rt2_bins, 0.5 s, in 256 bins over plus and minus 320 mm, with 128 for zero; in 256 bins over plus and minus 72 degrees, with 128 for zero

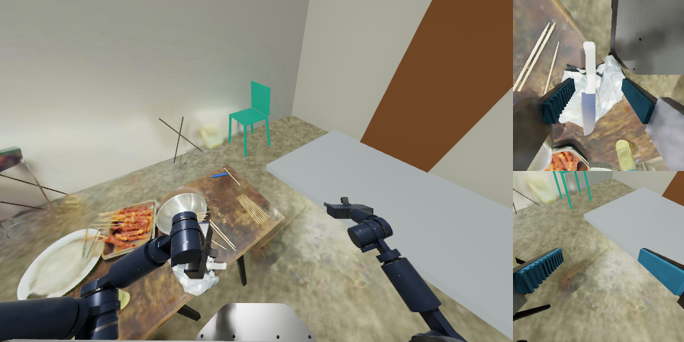R 647 -398 136, 76 2 -65, 2 -100 -1, 92. L 378 193 123, 0 0 -100, -100 0 0, 58. Base. Head 0 43. Camera 151 1 826, 73 0 -68, 1 -100 0

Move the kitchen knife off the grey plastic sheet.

0 128 128 128 128 128 128 1 128 128 128 128 128 128 100 132 129 126 128 128
